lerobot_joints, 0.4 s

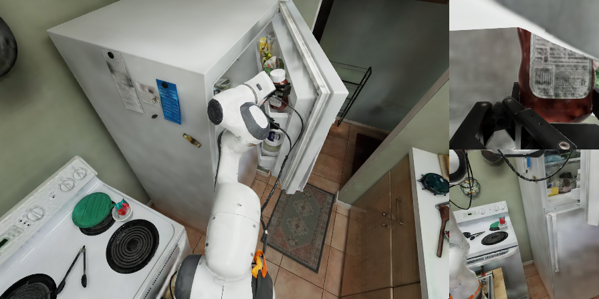R joints -1 2 12 -79 -59 143 48, 66 -744 623, -35 -91 -21, 93 -31 -21, 72. Camera -2 -45 1056, 24 -59 -77, -93 -38 1
{"j1.pos": -1.1, "j2.pos": 1.8, "j3.pos": 12.0, "j4.pos": -79.4, "j5.pos": -59.0, "j6.pos": 143.1, "j7.pos": 47.7, "grip.pos": 82}

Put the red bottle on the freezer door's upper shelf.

{"j1.pos": -0.9, "j2.pos": 0.9, "j3.pos": 12.0, "j4.pos": -80.3, "j5.pos": -59.0, "j6.pos": 142.6, "j7.pos": 48.2, "grip.pos": 100}
